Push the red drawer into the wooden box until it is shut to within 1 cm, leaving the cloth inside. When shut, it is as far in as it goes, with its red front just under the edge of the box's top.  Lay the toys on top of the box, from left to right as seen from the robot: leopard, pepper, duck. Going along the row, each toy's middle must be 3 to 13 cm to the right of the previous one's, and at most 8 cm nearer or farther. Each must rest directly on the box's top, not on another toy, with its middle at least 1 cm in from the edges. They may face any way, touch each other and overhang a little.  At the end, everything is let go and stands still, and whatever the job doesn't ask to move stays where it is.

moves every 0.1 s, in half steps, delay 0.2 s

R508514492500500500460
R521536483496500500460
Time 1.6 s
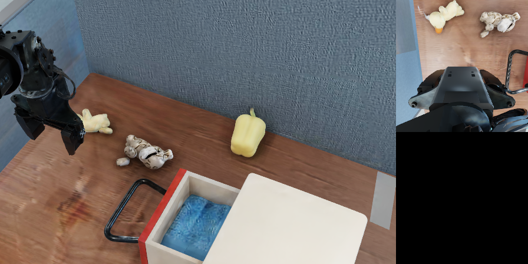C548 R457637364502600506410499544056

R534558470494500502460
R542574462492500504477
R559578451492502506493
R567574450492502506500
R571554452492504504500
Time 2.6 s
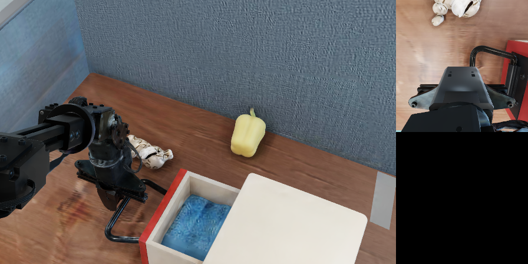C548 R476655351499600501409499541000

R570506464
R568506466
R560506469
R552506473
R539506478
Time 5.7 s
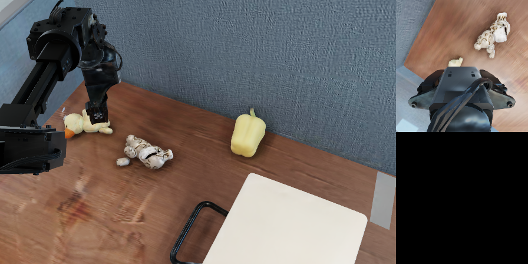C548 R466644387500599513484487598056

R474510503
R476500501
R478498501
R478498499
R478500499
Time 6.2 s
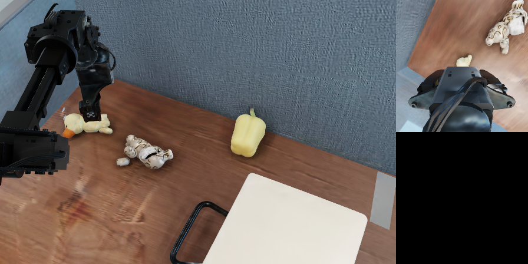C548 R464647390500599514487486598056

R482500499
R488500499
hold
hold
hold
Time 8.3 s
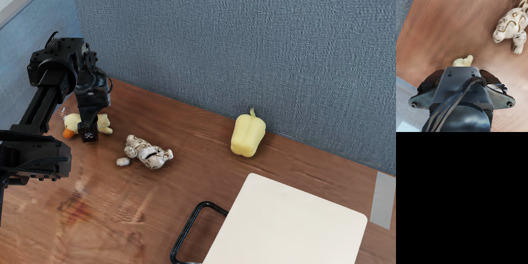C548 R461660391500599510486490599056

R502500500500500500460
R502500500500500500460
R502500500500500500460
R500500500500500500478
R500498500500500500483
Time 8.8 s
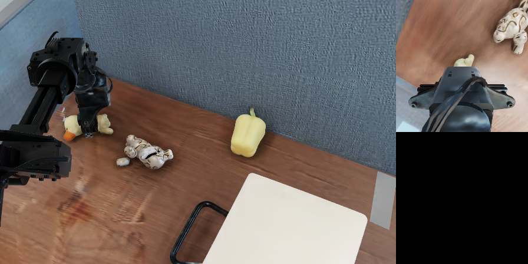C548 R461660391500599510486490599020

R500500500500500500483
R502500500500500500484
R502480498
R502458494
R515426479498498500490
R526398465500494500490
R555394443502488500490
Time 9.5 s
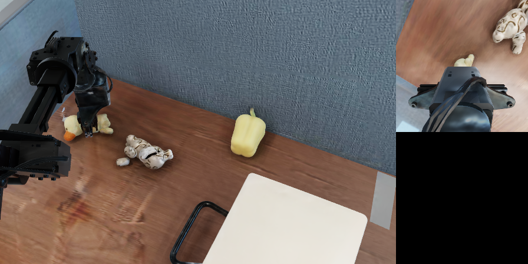C548 R461658390500600510485490598017

R578404424502486500490
R595432409500486502490
R601448408502484502490
R602460404502482502490
R602464404502480500490
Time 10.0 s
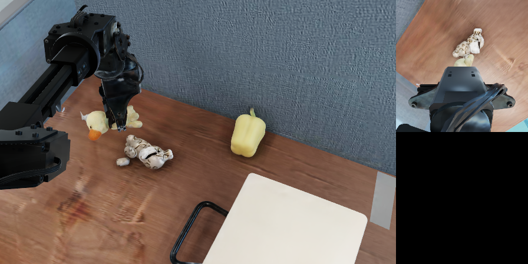C548 R477639373499600508469492595017

R602466404504480500490
R600466404504480500490
R602466402502482500490
R600468402502482502490
R598470399500482502490
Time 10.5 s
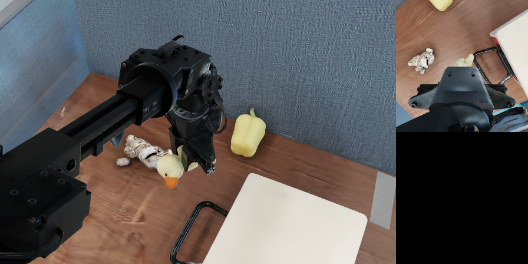C548 R502633350497600508447492584016

R598470397500484502490
R596478399502488502490
R596486403502492500490
R577508422500496502490
R556526439500500502490
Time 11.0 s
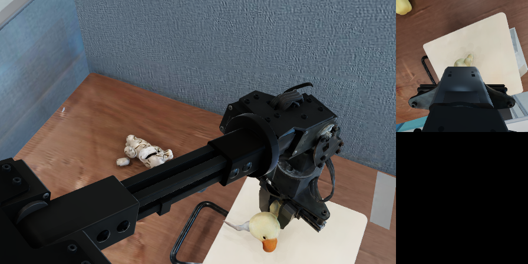C548 R527627327496600508431491572016

R528540464
R515538481
R506528492
R500526496
R498516498
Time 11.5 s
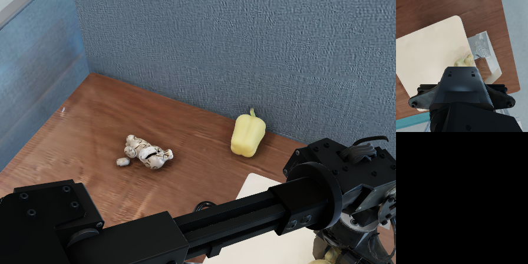C548 R538631317497600508430492571016

R498508500
R498504500
R498504498
hold
R498504498
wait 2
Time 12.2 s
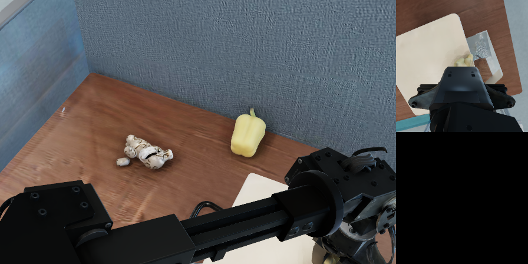C548 R538634317496600508430491571016

R500500500500500500540
R500500500500500500540
R500500500500500500533
R500500500500500500512
R500480500
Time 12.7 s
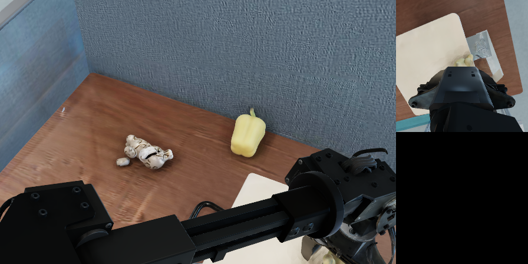C548 R538634317496600508430491571049

R500460502
R497438520
R492426540502498498500
R478450577504492494500
R466476608506490492500
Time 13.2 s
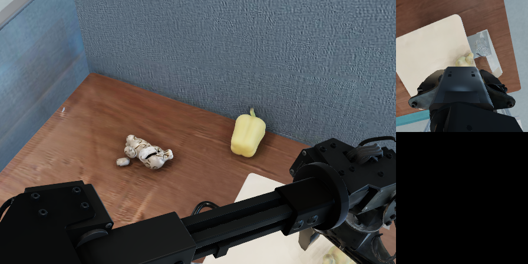C548 R538629317494600508430490571055

R454506632507482490500
R454524636509480486500
R452542635509478486500
R452540635507476484500
R454540634507478484500
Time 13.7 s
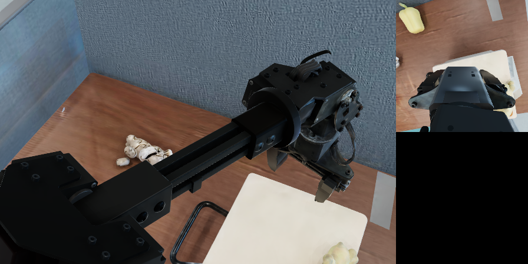C548 R530627343501599515423491563055

R454548632507480484500
R463560614505484486500
R470566598503486490500
R482562565500492494500
R490558537498496496500
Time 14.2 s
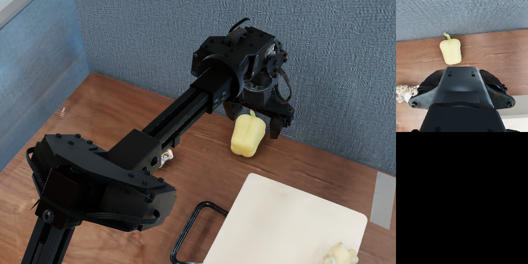C548 R522638373510597523414497551055

R497530516
R498504508
R498492506
R498490506
R498490506
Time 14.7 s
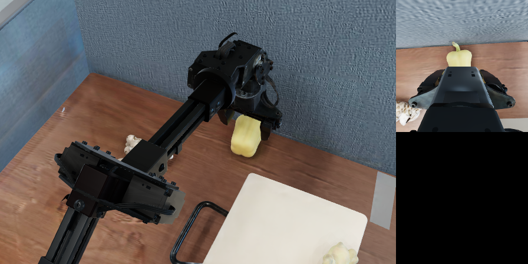C548 R521648379510597522413498548055

R498490506
R496494504
R496496504
hold
hold
hold
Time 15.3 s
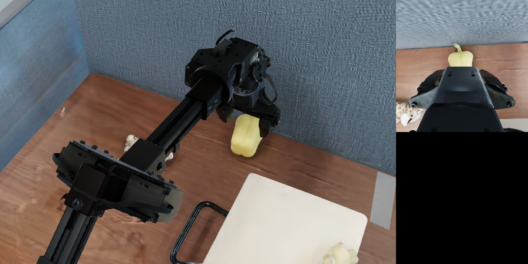C548 R520647380511597523412499548055

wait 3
R502518504
R505536510502500498500
R505550514
R503562512
R503550510
R504536506
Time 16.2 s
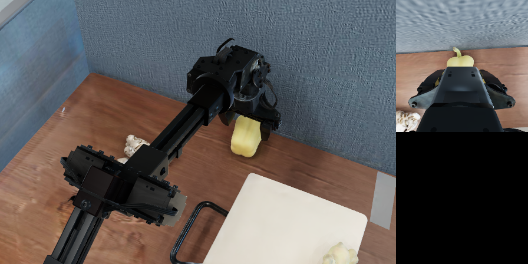C548 R522652382512596524413499548055

R502518502
R500508500
R500504500
R500504500
R500506500
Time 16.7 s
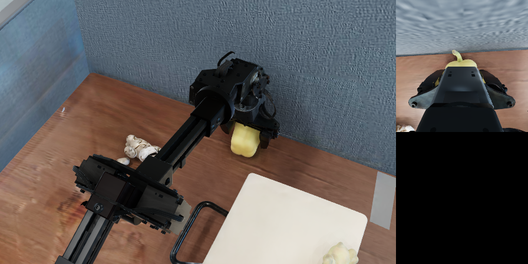C548 R522657383512596524412499548055

R500506500
R500504498
hold
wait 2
R502500500502500500460
R500498502502500500460
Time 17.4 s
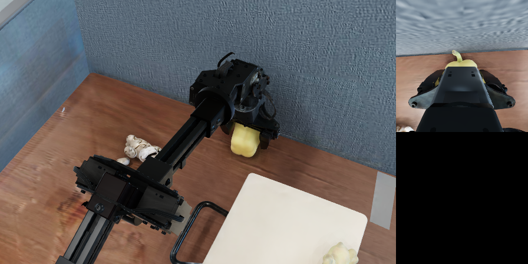C548 R522658384512596524412499548055

R498500500500500500460
R500502498500500500460
R500502498500500500460
R500502500500500500460
R496484496
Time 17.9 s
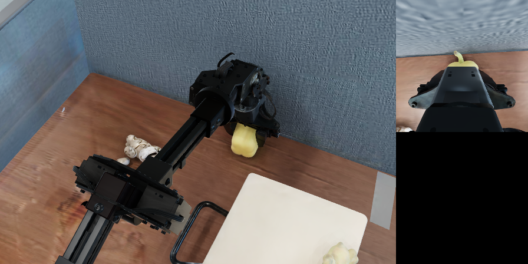C548 R522658384513596525412499548042

R495464490
R491434481500498500490
R491406477502496500490
R498380460504490498490
R501376440504488498490
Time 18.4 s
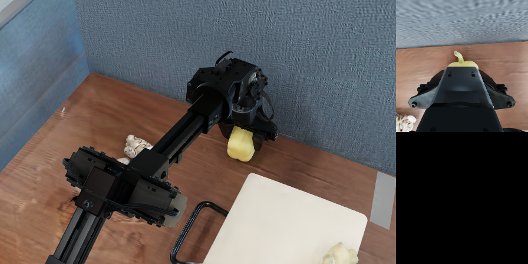C548 R520653380511597522413499549042

R509398412502486500490
R522414395504486500490
R539440380504490500490
R545456376506490498490
R541474380504490498490
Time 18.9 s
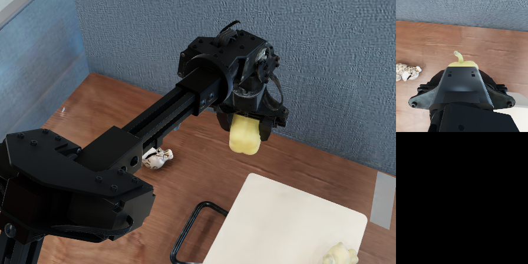C548 R520632362508597523406499535042

R539482386504494498490
R533496408
R526506427504500500490
R519514455
R512518473
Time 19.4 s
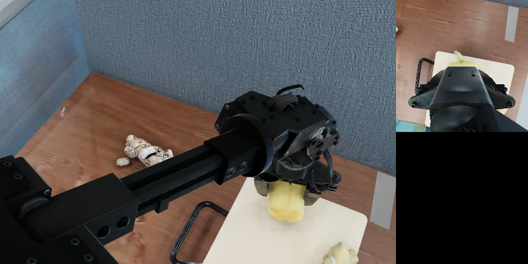C548 R528629336505597524403499526042

R507516486
R504514492
R504508494
R504502494
R504500496
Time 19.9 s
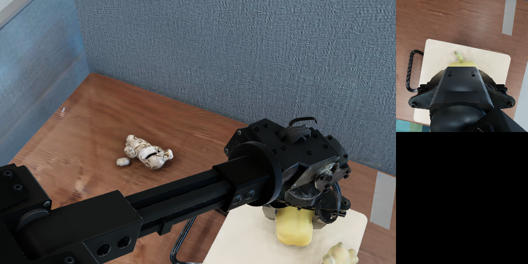C548 R530632332506596526403499525042

R504500496
R504500496
R502500496
hold
hold
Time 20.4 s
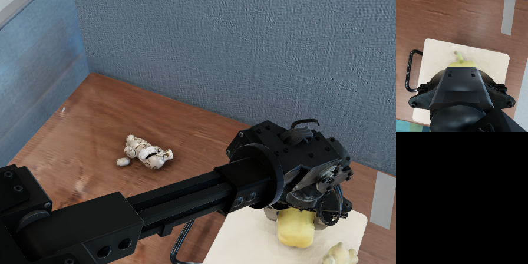C548 R530632332506596527403499526042

hold
R500500500500502500515
R500500500500500500515
R498480494500500500513
R496460492
R484436497500496498500
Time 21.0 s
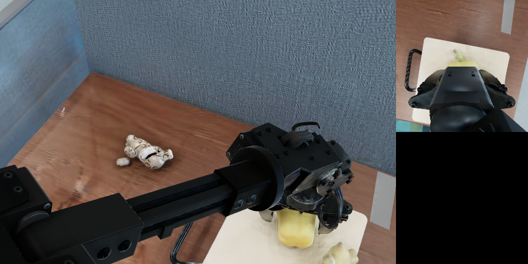C548 R530632331506596527404499526055

R472414500498492496500
R456432526496480494500
R443458547492470492500
R422502574486452491500
R413528589485438489500
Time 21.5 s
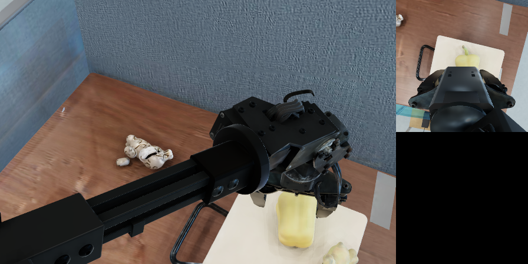C548 R526621331506597525402501519056

R413542593482428491500
R419550591480424491500
R423554588480426493500
R421554586480426495500
R417556585480426497500
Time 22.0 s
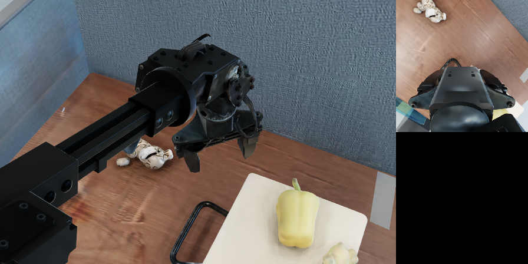C548 R507627350504599516406509467056

R415560589482428499500
R419564584484440501500
R426566574486450501500
R447562549490468499500
R464554530494482498500
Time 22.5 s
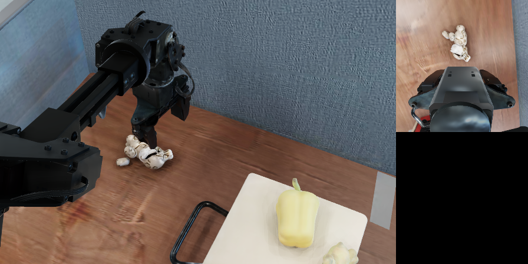C548 R490640372499600505440504420056

R481528513496492498500
R492508506
R494498506
R494498504
R494498504
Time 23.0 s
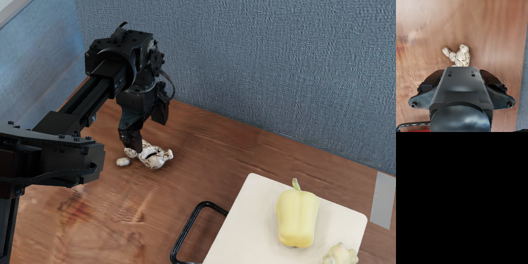C548 R484648376498600501448500415056

R494500504
R494500502
hold
hold
hold
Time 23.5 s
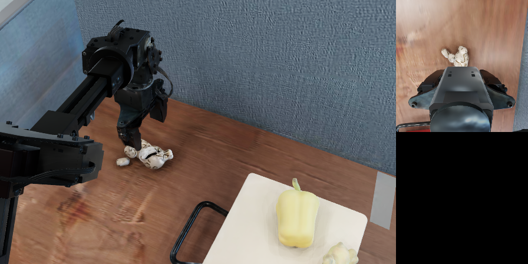C548 R484648377500600501449501414056

hold
R502518496
R505536490
R505550490
R505558490
R504550494
R504536494
R504518496
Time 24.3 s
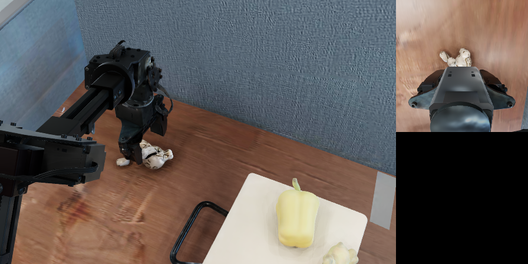C548 R484656376500600501449501414056

R502508498
R504504498
R504504498
R504504498
R504504498
R502504498
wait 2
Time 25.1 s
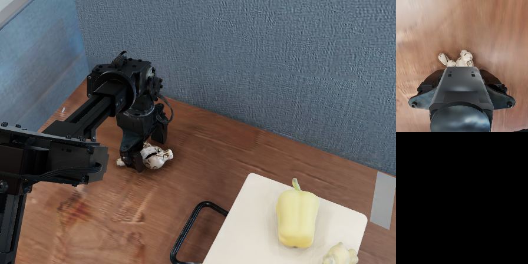C548 R484659376500600501449501414056

hold
hold
R500500500500502500460
R500500500500502500460
R498500500500500500460
R500500500500502500473
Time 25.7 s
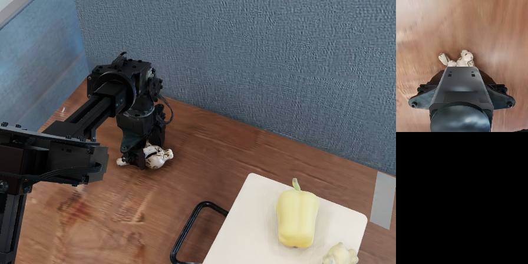C548 R484660376500600501450501414035

R500500500500502500473
R500500500500500500473
R502482498
R502464496
R511434481500516500490
R520414465500532500490
R533408454502552500490
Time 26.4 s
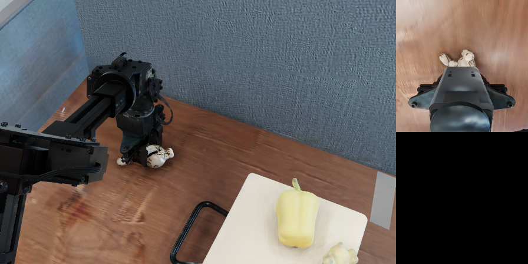C548 R483659375499600500449500414027

R543418442502564500490
R546440435500568500490
R542450436500570500490
R540458438502570500490
R539464440502568498490
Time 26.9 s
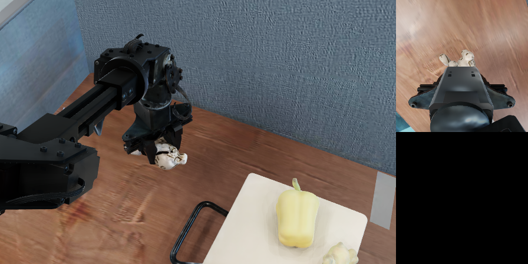C548 R491643363499600500415499448027

R539464440502568498490
R541464440502568498490
R544464438502570498490
R544464434502570498490
R548466427502566498490
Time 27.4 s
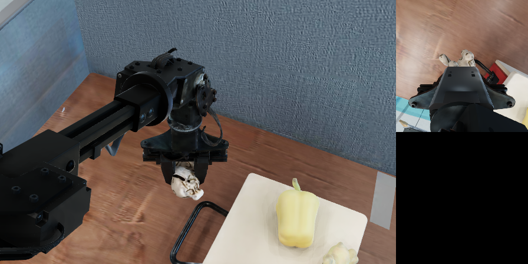C548 R500637348498600499400498507027

R551468419502564498490
R546480427502548500490
R540490436502530500490
R526504457502516498490
R518512473502508498490
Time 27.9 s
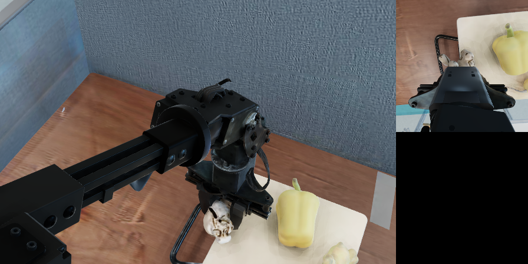C548 R511632330498600499415499553027

R509514488
R506512494
R502506496
hold
hold
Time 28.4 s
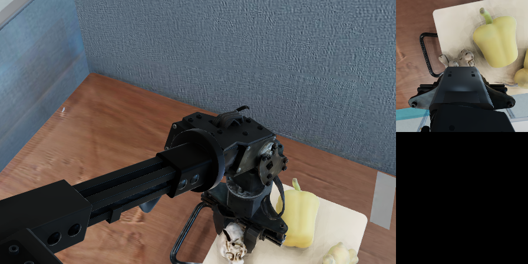C548 R514634326499600501419499558027

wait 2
R502498498500500500530
R500498500500500500530
R500500500500500500525
R500500500500500500506
R498484500
